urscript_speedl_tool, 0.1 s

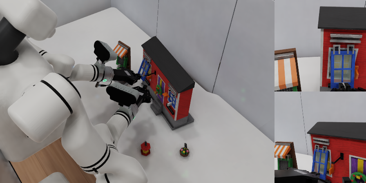R 28 841 797, 39 26 88, 91 4 -41, 0. L 3 878 894, 74 51 44, 52 -1 -86, 6. Camera 989, 0 73 68, 100 0 0

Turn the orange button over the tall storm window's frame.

speedl(in_tool([0.000, 0.000, 0.000, 0.00, 0.00, 0.00]), a=5) # right
rq_move(255) # right
speedl(in_tool([-0.003, -0.007, 0.015, -0.10, 0.15, 0.05]), a=5) # left
rq_move(247) # left
